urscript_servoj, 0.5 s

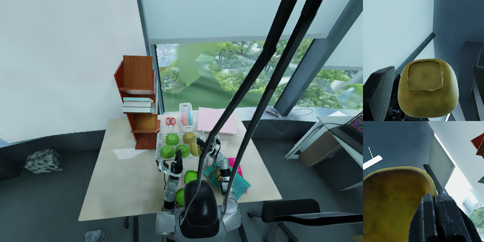R joints -57 -21 -5 13 90 38 38, 339 -27 371, 19 69 70, 88 19 -43, 3. L joints -20 -1 -5 -37 -78 9 -11, 270 62 350, 49 -27 83, -86 -2 51, 68. Camera -115 66 1021, 67 -3 -74, -6 -100 -1
servoj([-0.9913, -0.3586, -0.0903, 0.2222, 1.5700, 0.6565, 0.6716]) # right
rq_move(245) # right
servoj([-0.3525, -0.0092, -0.0828, -0.6456, -1.3620, 0.1520, -0.1877]) # left
rq_move(49) # left

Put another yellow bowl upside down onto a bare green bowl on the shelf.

servoj([-1.1074, -0.1905, -0.0515, 0.3857, 1.5070, 0.5046, 0.8547]) # right
rq_move(255) # right
servoj([-0.4117, -0.0438, -0.1030, -0.6448, -1.3408, 0.1434, -0.1291]) # left
rq_move(47) # left
